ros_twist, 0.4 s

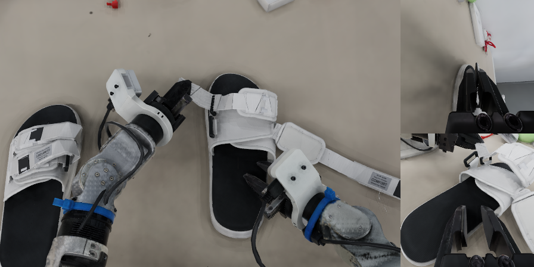R 324 -75 34, 70 56 -44, 65 -76 4, 22. L 467 20 60, 79 -53 -31, 2 -48 88, 2. Camera 83 28 661, 45 -4 -89, -8 -100 0

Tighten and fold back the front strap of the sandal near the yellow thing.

right_twist: {linear: {x: 0.000, y: 0.000, z: -0.001}, angular: {x: 0.00, y: 0.00, z: 0.00}}
right_gripper: {position: 0.022}
left_twist: {linear: {x: 0.002, y: 0.003, z: 0.002}, angular: {x: 0.00, y: -0.02, z: 0.01}}
left_gripper: {position: 0.000}
